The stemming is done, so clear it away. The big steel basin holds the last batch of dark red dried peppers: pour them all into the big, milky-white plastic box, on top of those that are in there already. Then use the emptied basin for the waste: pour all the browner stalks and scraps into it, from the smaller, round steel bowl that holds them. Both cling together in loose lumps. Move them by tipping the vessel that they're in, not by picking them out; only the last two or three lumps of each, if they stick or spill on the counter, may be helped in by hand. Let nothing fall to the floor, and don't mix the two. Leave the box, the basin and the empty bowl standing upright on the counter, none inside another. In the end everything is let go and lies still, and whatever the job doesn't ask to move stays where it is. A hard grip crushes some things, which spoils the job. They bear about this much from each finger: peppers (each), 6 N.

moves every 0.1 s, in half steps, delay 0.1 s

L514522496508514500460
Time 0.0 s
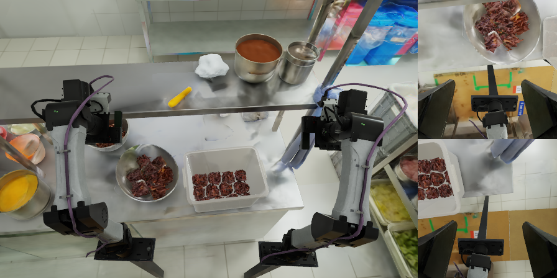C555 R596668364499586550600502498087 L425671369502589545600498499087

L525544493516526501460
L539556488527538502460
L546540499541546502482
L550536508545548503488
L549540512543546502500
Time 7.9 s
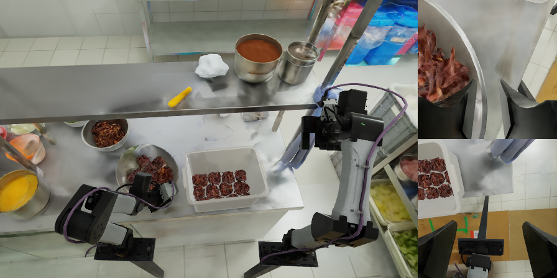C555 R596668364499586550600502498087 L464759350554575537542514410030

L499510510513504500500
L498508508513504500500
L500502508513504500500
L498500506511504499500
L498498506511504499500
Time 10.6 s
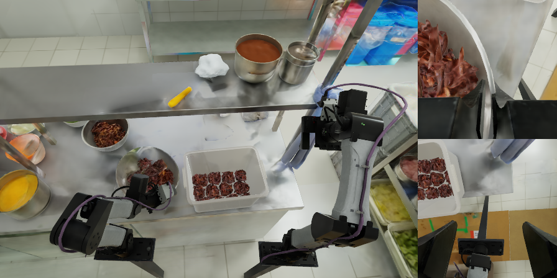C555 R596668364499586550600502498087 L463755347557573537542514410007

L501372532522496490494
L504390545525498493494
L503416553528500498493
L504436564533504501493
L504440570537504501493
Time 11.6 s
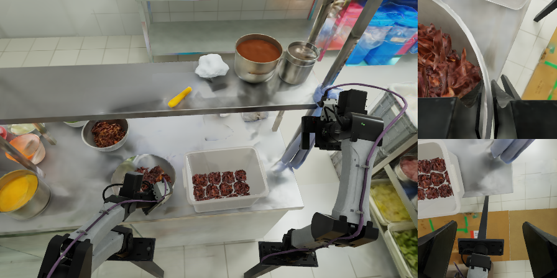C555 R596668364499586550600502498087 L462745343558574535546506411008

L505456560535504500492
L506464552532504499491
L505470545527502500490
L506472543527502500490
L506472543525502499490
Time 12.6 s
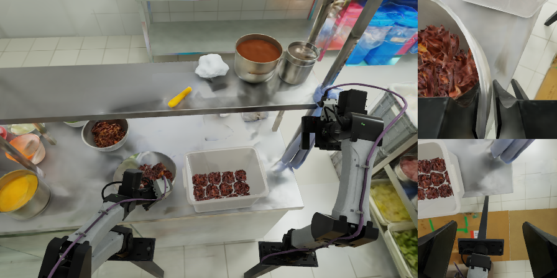C555 R596668364499586550600502498087 L463742347558571540544513411012

L505482526515500498490
L505482526515500498490
L505482524513500498490
L505482524513500498490
L505482526513500498490
L505482526513500498490
L505482526513500498490
L505482524513500498490
L505482524513500498490
L505482524513500498490
L503484524513500498490
L503484524513500498490
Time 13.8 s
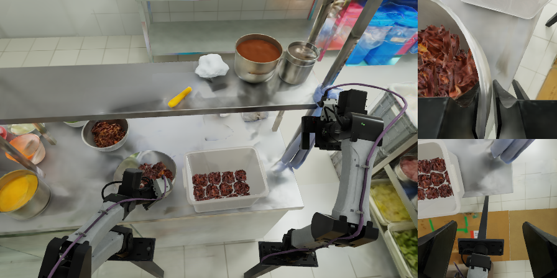C555 R596668364499586550600502498087 L463741348558570541544514412012

L504486522513500498490
L505486520513500498490
L504486522513500498490
L504486522513500498490
L504486522513500498490
L504486522513500498490
L504486522513500498490
L504486522513500498490
L504486522513500498490
L493500531510504503490
L480512540508508509490
L478530546506508508490
L481540542505504506490
L493552523
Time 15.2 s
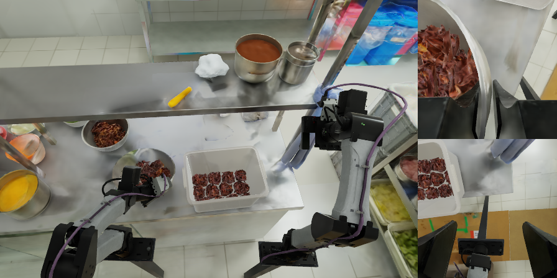C555 R596668364499586550600502498087 L459746353555573541541519411012

L501556502497502497490
L504550487493500494490
L504554472489498495490
L504560457485498494490
L504564451483498493490
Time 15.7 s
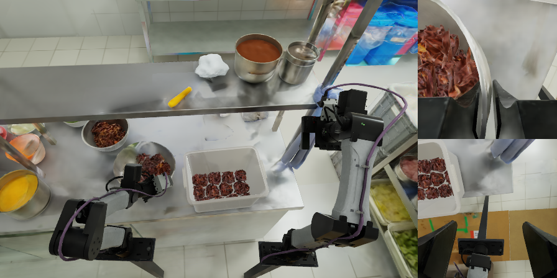C555 R596668364499586550600502498087 L458749359554572544539525411012

L503560447479498494490
L505558441477496493490
L504560437473496492490
L503564432473496492490
L504566430471496492490
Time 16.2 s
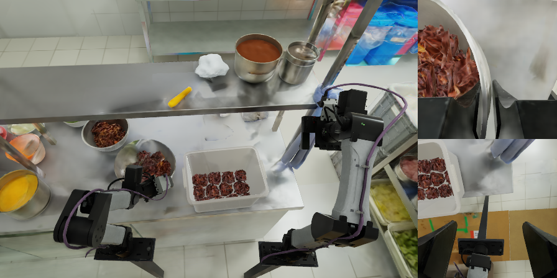C555 R596668364499586550600502498087 L458753361554570547538530412011

L503566426469496491490
L504562424467496492490
L505556420467494492490
L505554418465494490490
L503552420465494490490
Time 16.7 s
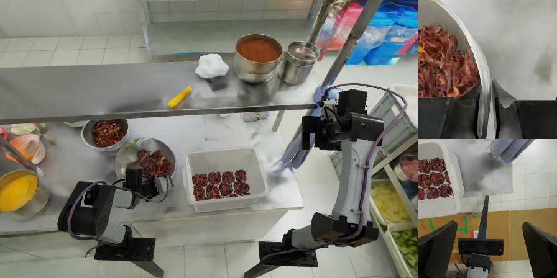C555 R596668364499586550600502498087 L458755362554569548537532413011

L503552420465494492490
L503552420465494492490
L502550421463494491490
L503544426465494492490
L503534438469494491491
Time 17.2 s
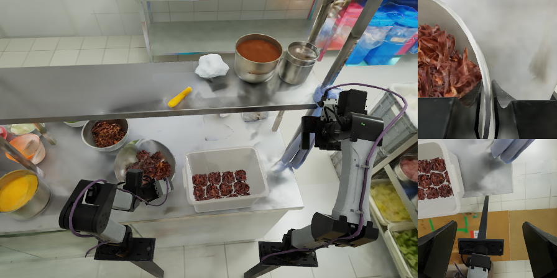C555 R596668364499586550600502498087 L458757359554570547537530412008

L503524453473494492492
L504518464479496494493
L503514470481496494494
L502514471482498497494
L502514473486500498494
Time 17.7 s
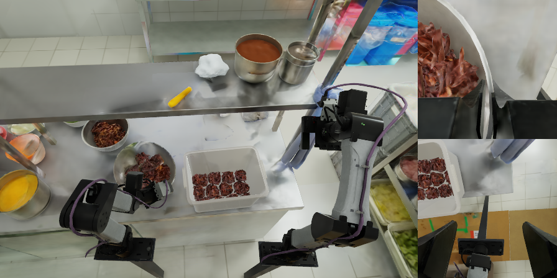C555 R596668364499586550600502498087 L458759355555571544540523412006

L502510478488500499494
L501508482490500499494
L501508482490502499494
L503508484492502500494
L503508484492502500494
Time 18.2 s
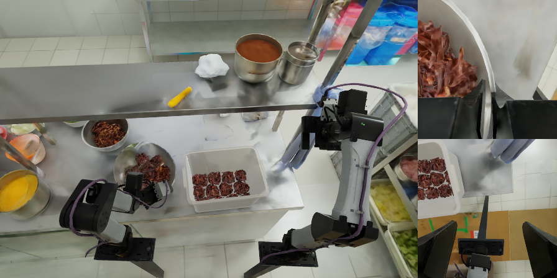C555 R596668364499586550600502498087 L458760354555572542541521411006

L502506486494502498494
L502506486494502498494
L501506488494502498494
L501506488494502498494
L501506488494502498494
L501506488
L503506488
L503506488
L503506488
L501506490
L503504490
L503504490
L503504490
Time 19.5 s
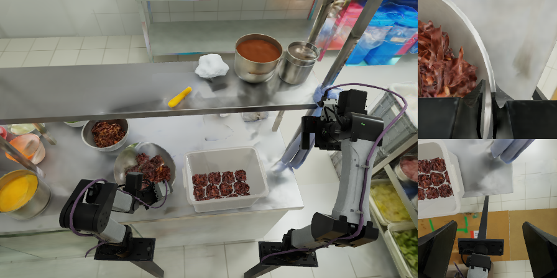C555 R596668364499586550600502498087 L458760354555572542541521411006

L503504490
L503504490
L501504490
L500504492
L500504492
L500504492
L500504492
L500504492
L500504494
L500504494498498501520
L500504494498498501520
L497504497499498502516
L487500515508496509500
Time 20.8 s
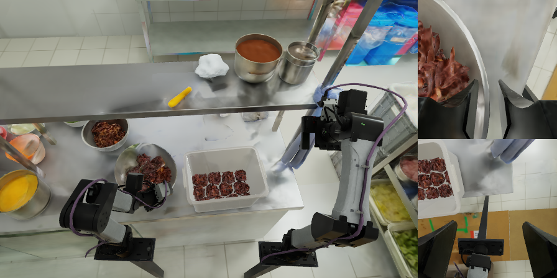C555 R596668364499586550600502498087 L460760351559572536540513409025

L484500520512496510500
L484500520512496510500
L480504519510496517500
L477508516508498523500
L475508515506500529500
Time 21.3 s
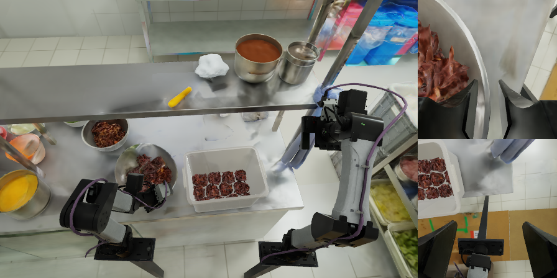C555 R596668364499586550600502498087 L460761350558574536539514409026

L474508517504502530500
L474508517501502532500
L474506517501504532500
L472508517501504532500
L470508516503504532500
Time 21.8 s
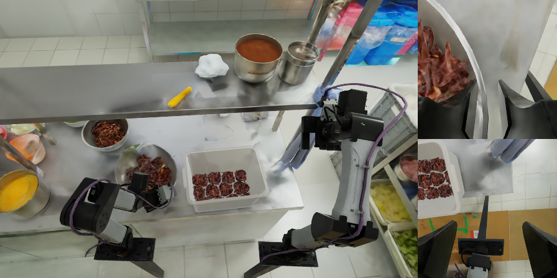C555 R596668364499586550600502498087 L459763349550581532533517407026

L474504517505502526500
L478500519505500520500
L480498519504496516500
L480498519504496514500
L482498520507496512500
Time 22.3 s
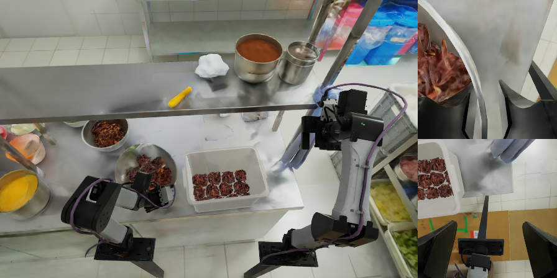C555 R596668364499586550600502498087 L458764349544585530529518406026

L482496520507496512500
L486494521506496508500
L493492523507498504500
L496492522508498502500
L500492523508498500500
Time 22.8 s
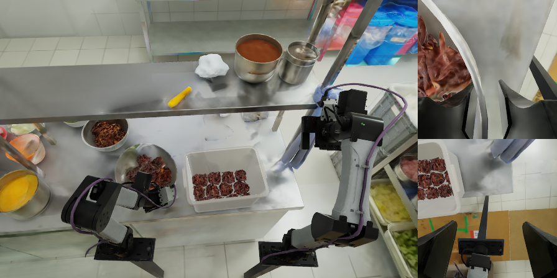C555 R596668364499586550600502498087 L455765349539587529529518406026

L502490521509500498500
L505490520509500498500
L505492518507502498500
L506492516507502498500
L506492514507500498500
